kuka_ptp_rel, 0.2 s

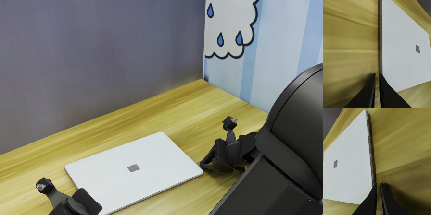R joints -6 1 33 -97 -46 -43 29, 427 -8 14, 72 33 -61, -17 -77 -61, 7. L joints 12 -40 -15 75 79 -9 -47, 462 324 17, 56 -54 -62, -8 -79 61, 6. Camera -212 620 736, 68 -52 -52, -61 -80 0

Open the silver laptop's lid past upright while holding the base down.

R: PTP_REL {A1 -0.21, A2 -0.05, A3 0.22, A4 -0.08, A5 -0.40, A6 0.62, A7 0.18}
R: GRIP(7.1)
L: PTP_REL {A1 0.06, A2 0.40, A3 -0.05, A4 -0.04, A5 0.28, A6 -0.73, A7 -0.14}
L: GRIP(7.2)
